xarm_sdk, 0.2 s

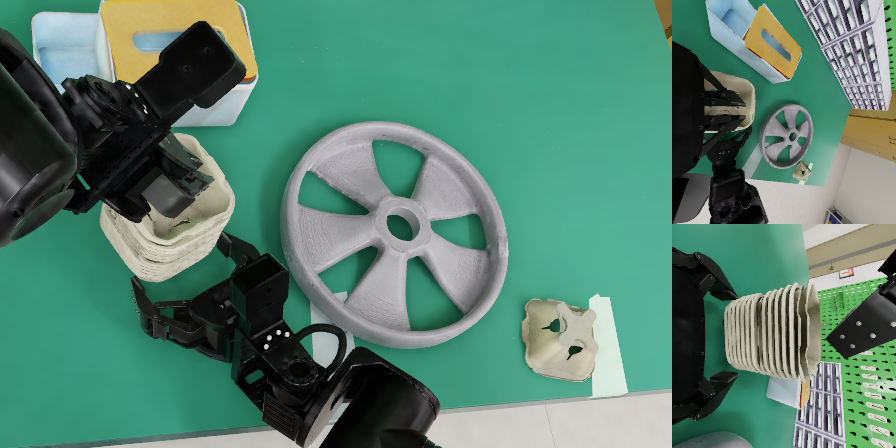R 499 44 28, 84 45 -32, 47 -88 0, 104. L 515 47 178, 28 -61 -74, -87 -49 8, 14. Camera 149 203 887, 39 -35 -85, -13 -93 33
right.set_servo_cartesian([498.9, 44.0, 27.6, 179.7, -71.5, 28.4])
right.set_gripper_position(850)
left.set_servo_cartesian([515.3, 46.6, 177.5, 174.0, -41.6, -56.3])
left.set_gripper_position(115)

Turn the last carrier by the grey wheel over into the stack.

right.set_servo_cartesian([458.8, 18.7, 40.1, 181.0, -70.5, 26.7])
left.set_servo_cartesian([522.6, 35.7, 210.9, 155.6, -45.1, -36.6])
left.set_gripper_position(113)
